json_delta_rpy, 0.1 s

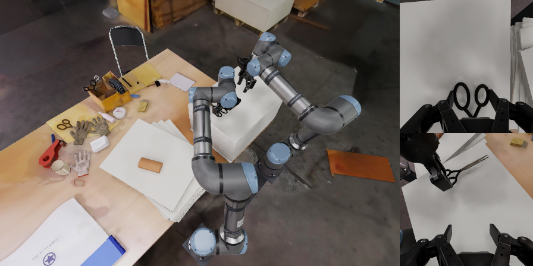R 394 -426 386, 5 39 -92, 87 -46 -15, 76. L 389 -247 320, 0 0 -100, 6 100 0, 71. Camera -55 401 1351, 36 -38 -85, -72 -69 0

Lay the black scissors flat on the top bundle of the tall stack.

{"right": {"grip": 0.86}, "left": {"position": {"x": -0.2, "y": -0.1, "z": -0.8}, "grip": 0.36}}
